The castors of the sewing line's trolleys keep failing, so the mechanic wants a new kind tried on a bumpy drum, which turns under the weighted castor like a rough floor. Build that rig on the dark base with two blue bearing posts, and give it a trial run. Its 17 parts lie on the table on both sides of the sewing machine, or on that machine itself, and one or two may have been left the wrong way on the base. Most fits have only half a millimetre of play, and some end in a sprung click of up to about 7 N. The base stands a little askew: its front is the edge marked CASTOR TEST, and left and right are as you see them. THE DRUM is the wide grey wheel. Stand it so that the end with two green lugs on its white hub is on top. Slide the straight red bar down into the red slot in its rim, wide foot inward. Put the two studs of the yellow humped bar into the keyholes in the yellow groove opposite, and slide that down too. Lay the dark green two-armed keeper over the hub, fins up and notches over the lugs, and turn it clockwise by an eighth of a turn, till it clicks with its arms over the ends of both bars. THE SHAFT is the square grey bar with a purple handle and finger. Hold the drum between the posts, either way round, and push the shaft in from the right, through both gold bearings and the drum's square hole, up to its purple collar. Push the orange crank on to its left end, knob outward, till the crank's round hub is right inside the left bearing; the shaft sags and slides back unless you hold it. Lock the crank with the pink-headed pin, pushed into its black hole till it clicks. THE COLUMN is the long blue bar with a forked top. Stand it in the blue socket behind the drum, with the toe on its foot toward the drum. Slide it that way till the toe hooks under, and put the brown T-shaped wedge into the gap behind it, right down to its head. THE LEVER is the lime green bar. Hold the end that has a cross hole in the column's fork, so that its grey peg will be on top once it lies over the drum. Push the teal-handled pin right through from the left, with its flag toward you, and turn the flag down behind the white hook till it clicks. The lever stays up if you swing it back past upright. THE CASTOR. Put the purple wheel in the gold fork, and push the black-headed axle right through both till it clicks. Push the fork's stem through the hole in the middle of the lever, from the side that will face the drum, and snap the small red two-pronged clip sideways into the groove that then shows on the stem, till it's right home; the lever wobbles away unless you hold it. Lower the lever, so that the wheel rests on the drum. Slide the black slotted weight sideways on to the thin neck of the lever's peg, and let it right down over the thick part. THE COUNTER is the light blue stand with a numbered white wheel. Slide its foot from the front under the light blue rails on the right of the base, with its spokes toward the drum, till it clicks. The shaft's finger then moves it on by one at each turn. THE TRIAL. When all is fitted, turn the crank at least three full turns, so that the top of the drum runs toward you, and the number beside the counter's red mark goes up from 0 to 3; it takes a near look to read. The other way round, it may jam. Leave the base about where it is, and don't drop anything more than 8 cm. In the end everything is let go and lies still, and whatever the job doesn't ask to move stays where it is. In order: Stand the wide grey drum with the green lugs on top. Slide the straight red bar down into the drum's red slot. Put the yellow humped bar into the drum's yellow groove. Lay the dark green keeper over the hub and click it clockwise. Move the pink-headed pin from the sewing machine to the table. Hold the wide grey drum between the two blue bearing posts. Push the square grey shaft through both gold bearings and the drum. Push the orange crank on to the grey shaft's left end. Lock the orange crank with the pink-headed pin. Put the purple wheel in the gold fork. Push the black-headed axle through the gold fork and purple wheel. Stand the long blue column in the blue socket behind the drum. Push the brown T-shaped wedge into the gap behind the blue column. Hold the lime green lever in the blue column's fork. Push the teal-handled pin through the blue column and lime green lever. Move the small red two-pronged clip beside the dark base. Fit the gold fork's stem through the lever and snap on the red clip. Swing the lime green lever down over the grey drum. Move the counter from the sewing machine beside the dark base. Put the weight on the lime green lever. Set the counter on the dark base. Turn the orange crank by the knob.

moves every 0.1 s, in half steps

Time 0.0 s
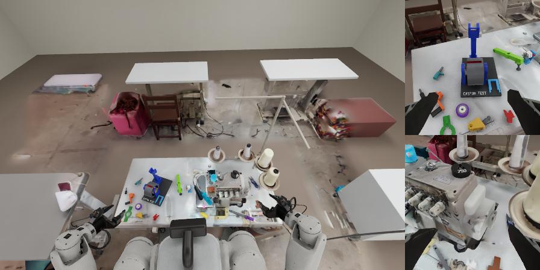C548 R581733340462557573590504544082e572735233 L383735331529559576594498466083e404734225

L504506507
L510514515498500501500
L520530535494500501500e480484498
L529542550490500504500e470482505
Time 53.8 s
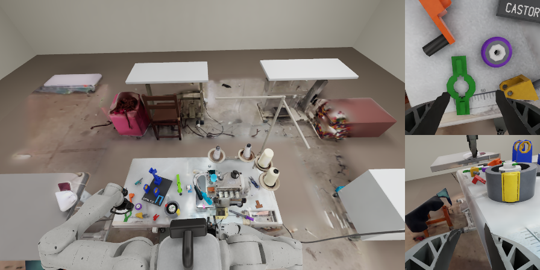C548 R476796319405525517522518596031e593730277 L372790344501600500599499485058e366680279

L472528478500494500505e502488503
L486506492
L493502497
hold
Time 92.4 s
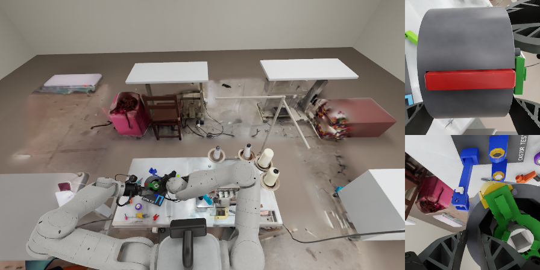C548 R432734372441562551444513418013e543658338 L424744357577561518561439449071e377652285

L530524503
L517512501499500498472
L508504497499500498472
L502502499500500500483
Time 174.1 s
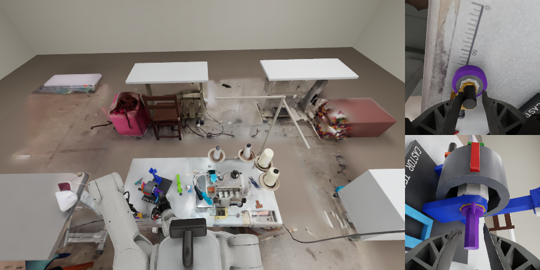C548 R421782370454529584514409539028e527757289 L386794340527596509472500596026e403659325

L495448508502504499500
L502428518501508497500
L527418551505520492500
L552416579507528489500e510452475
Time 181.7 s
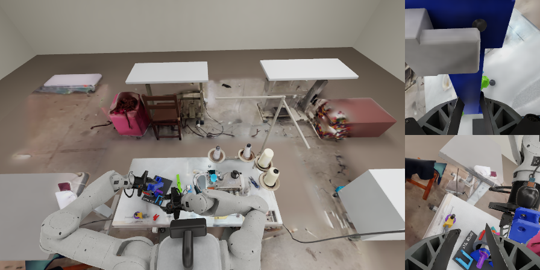C548 R440721331415551516488453587033e565725326 L430747368574565518473554420020e372665288

R502502560491530482500e521322579 L502490499494492490490e490516488
R502504579489538479500e500310571 L503490498494492490490e490518488
R500502587488544477500e473326559 L506490501495494492490
R498500595487548475500e453350546 L507492500496498493490
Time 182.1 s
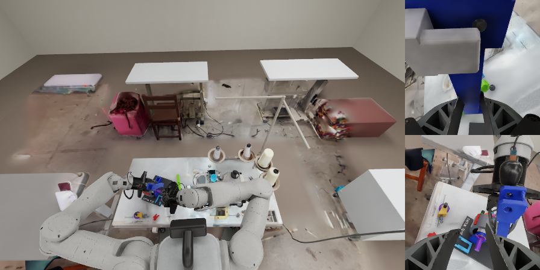C548 R439721341425561526501462593033e565699337 L430746367577561519480551416020e371667287

R496498592489546474500e440376535 L504492500497498495490
R485512582507538484500e436422526 L503492501
R474528568526526493500 L502494503
R479540527521510496500 L502494503e494512494
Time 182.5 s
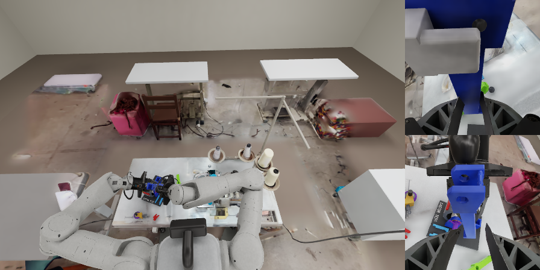C548 R437723355439565545519456588033e555686342 L430746367577561518481550415020e371667287

R486532504516502499500e479480504 L504494502e493514493
R494516499507500500500e493474500 L501496502
R501506497
hold
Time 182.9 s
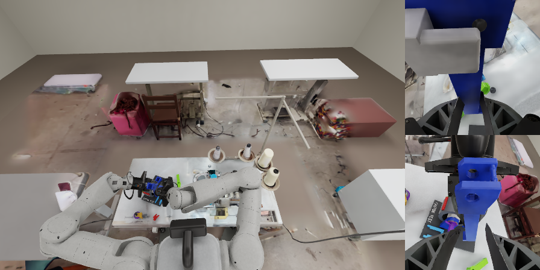C548 R435727356439562550519451585033e552683342 L430745367578560519482550415020e370668286

hold
hold
hold
hold
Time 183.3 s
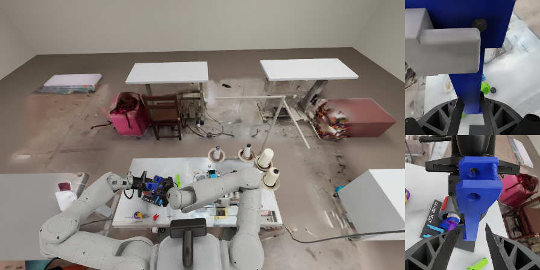C548 R435727356439562550519451585033e552683342 L430745367578560519482550416020e370668286

hold
R493508507
R484518512503498501500
R477528519e480478503
R473534521e473470503
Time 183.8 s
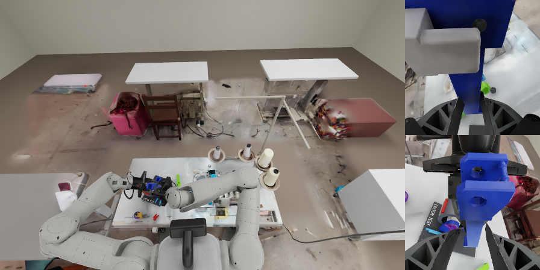C548 R431731358438561549519450585033e549682343 L430745367578560519482550416020e370669286

R478524525
R481520519
R489512509500500500475
R497506502498498501475e496488500
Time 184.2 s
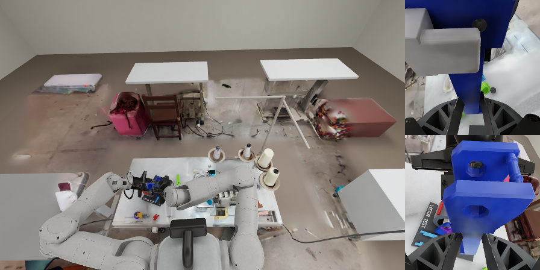C548 R428734361438561550518450585022e546680343 L430745367578560519481550415020e370669286

R498502501498500501485e499486498
R499500503500500500489
R499500503500500500489
R501500502500500500489
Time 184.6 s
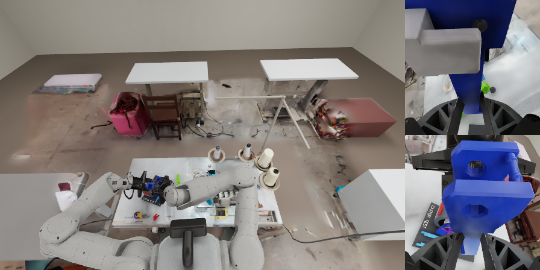C548 R428734361438561549518450585020e546679343 L430746367577560519481550415020e370669286

hold
hold
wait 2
L503498501500500500514
L501498502500500500514
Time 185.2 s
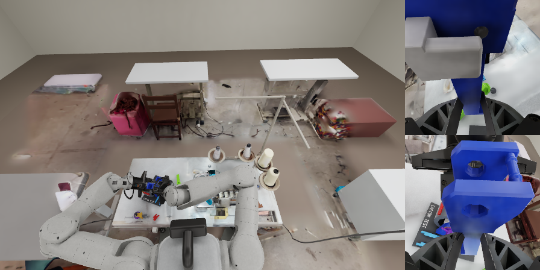C548 R428735361438561549518450585020e546679343 L431745367578560519482550416027e370668286

L498500501498500501511
R497496499 L496504500
R497496499 L497506499
L497504499
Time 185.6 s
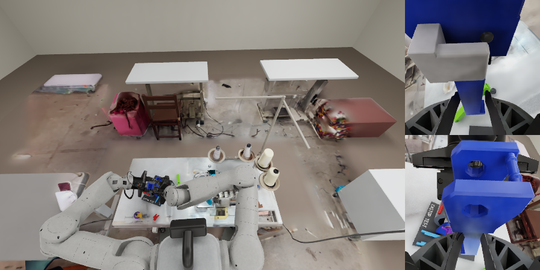C548 R429735361438561549518450585020e546679343 L431745367578560518482550415033e370668286

hold
L489494497
L481486496
L461482506507502503500
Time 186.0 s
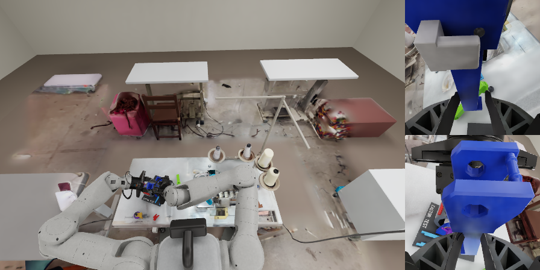C548 R428734361438561549518450585020e546679343 L428744367577561518480550416033e370669286

Re493478497 L445484513514506508500
R497506511496502500490e494478499 L433522544530516521500e498520515
R498512523494502501490 L434556572543524532500e504526545
R492524547484504505490 L437580580546526532500
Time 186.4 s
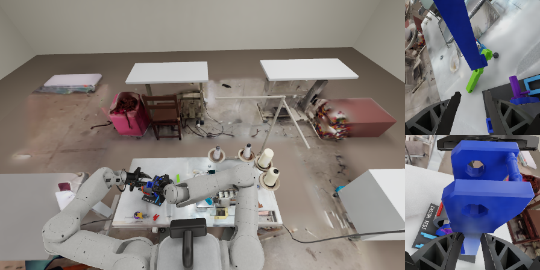C548 R427736364437562547519454587020e545677343 L414748378569568526460565435033e370672289

R488534567474506507490 L437588577546528535500
R484546599466512510490 L436592575544528536500
R478550613461512513490 L437590577546530535500
R476558619458512512490e460562508 L438596574544528536500
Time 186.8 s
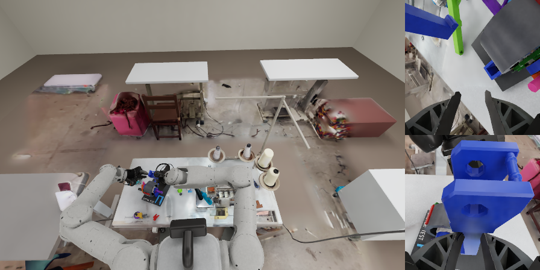C548 R423743379435568535525475594020e543681344 L403762394558573537436568466033e373679300

R474560620460514511490e442568506 L440602570543526535500
R462562597469512510490 L462600545528520522500e529564550
R453562579478508509490 L478598521514512515500e528566541
R459560544489504505490 L493574507503504505500
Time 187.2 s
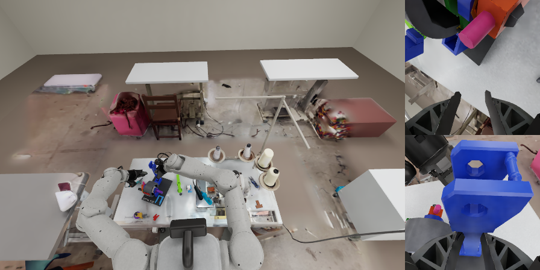C548 R415756399432570523532500595020e527694344 L393781405550573547420560492033e378690310

R474556526 L501552494
R484542505 L503522498
R493532500 L502508499
R499516503
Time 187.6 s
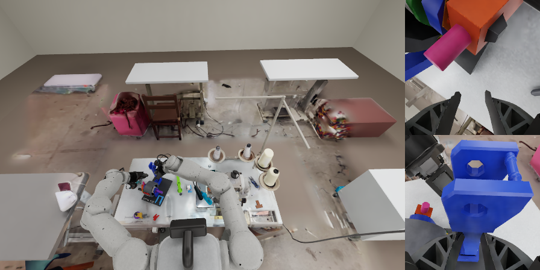C548 R412764402433570524533500594020e520698342 L393786405550573546420560492033e380694312

R497506499
R496500498
R498500497
hold
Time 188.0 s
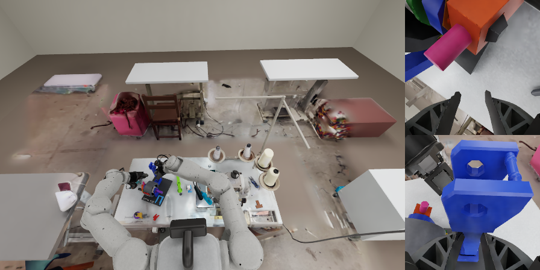C548 R412765402433570523533500594020e520698342 L393786405550573546420560492033e380694312

hold
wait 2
R500500500
R502502499499500503490
hold
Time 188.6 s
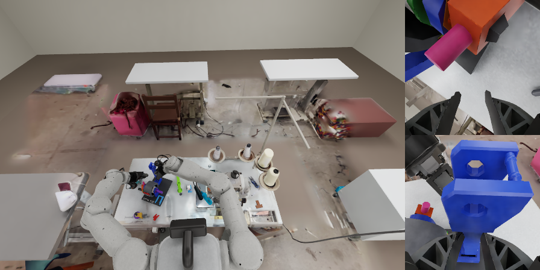C548 R412764401432569523533500595020e520698342 L393786405550573546420560492033e380694312

R502504499
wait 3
R498502497
hold
hold
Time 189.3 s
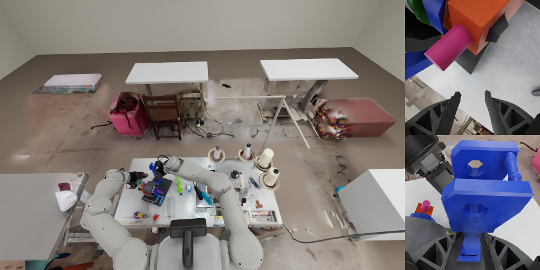C548 R412765401432569523533501595020e521699342 L393786405550573546420560492033e380694312

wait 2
R500500500
R500502500
R500504500500502500490
R500506500
R501508497500502500490
R502508499
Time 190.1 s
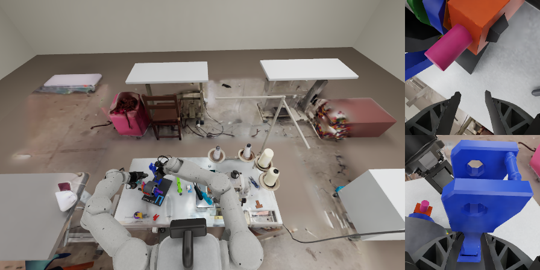C548 R412766401432569524534501594020e521699342 L393786405550573546420560492033e380694312

R502506499500502500490
R503508501
R504508500
R504508500
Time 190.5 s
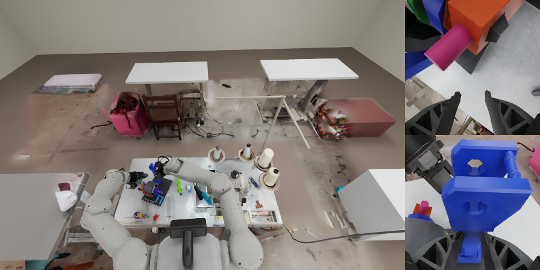C548 R412766401432569525535501594020e521700342 L393786405550573546420560492033e380694312

R504504500
R503504501
R503504501
R503504501
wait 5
R500508500
R500514500
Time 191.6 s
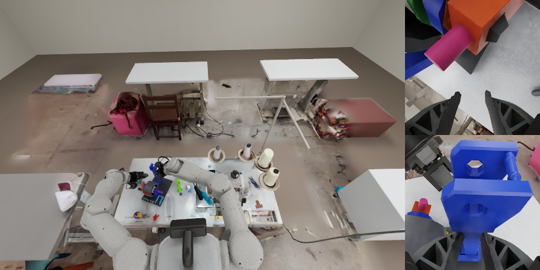C548 R412767401432569525535501594020e521700342 L393786405550573546420560492033e380694312

R500522500501500502490
R500524500
R498522501
R498516501499500503490
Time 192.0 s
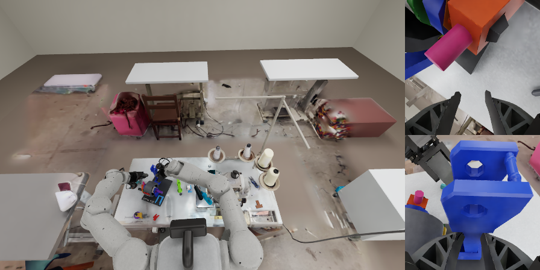C548 R413772401432569525535501594020e520703341 L393786405550573546420560492033e380694312

R498512501
R498508501
R497506499
hold
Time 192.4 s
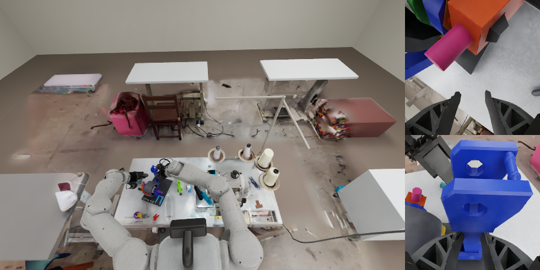C548 R413774401431568525535501594020e520704341 L393786405550573546420560492033e380694312

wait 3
R499500498
R498500497
R496500493
R496498490
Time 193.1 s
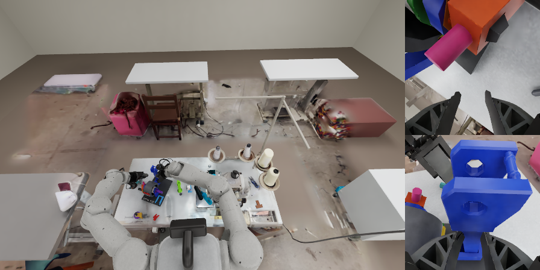C548 R412774401431568525535500594020e520704341 L393786405550573546420560492033e380694312

R495498489
R494500487
R495500489
R494498487
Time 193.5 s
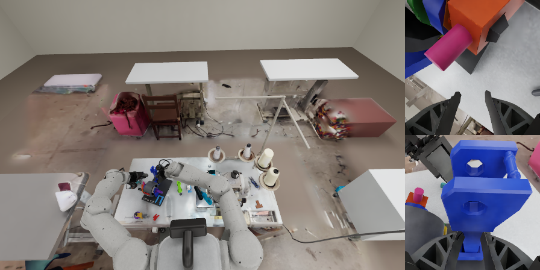C548 R412774400432568526535500594020e520704341 L393786405550573546420560492033e380694312

R494500487
R497500492
R499498494
R497498495
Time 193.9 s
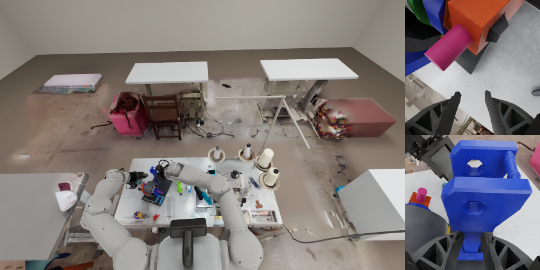C548 R412774399431568525535500594020e520704341 L393786405550573546420560492033e380694312

R497500495
hold
hold
R499500498500500500514
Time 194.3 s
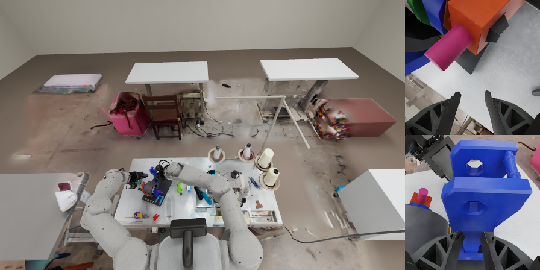C548 R412774399431568525535501594020e520704341 L393786405550573546420560492033e380694312

R499500498500500500514
R500498500500500500511
hold
hold
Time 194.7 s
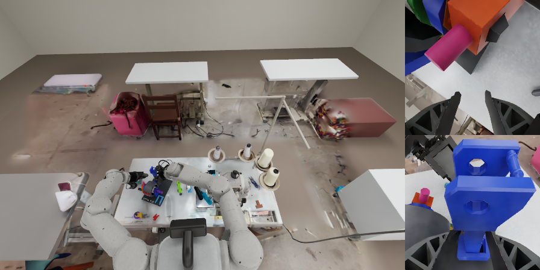C548 R411774399431568525535501594033e520704341 L393786405550573546420560492033e380694312

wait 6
R510492496
R517484494
R533474482505492497500
R545468467507482493500
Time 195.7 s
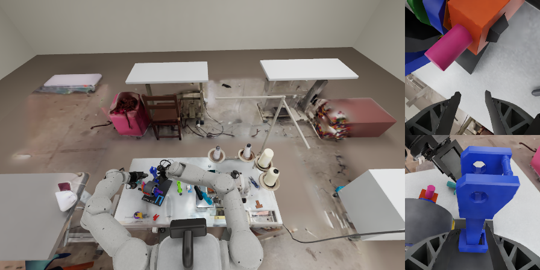C548 R416770396431569524532499595033e527700343 L393786405550573546420560492033e380694312

R549484446518460479500
R545504429526442470500
R544514420530432465500e515446505
R553516422530430462500e508446502
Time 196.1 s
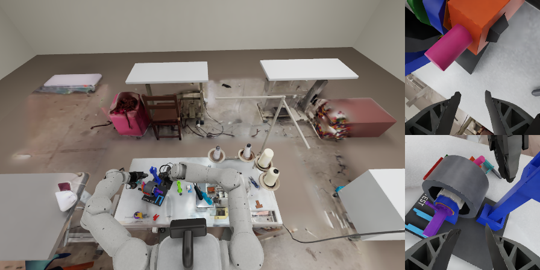C548 R425770384438578512495480598033e533691344 L393786405550573546420560492033e380694312

R550514417529428463500
R550514417530428462500
R552516418532428461500
R552516418532428461500e480444491
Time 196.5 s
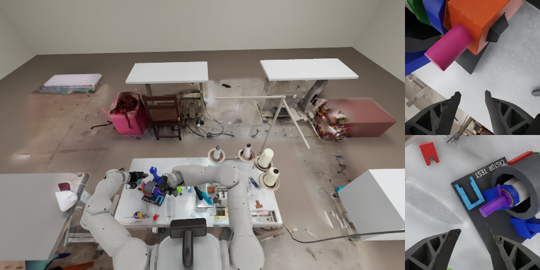C548 R436773366460592504436469570033e530676343 L393786405550573546420560492033e380694312

R552516418530428462500e476450489
R549514413529428463500
R555516411532426464500
R561520410532424464500
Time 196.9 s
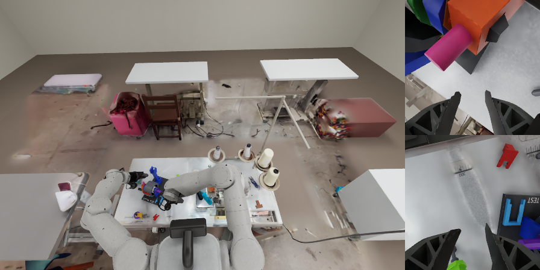C548 R446776349481598511404479521033e525666340 L393786405550573546420560492033e380694312

R574530404517438478500e496474490
R583538399505454492500e534498505
R596548405490476504500
R604552406484486508500
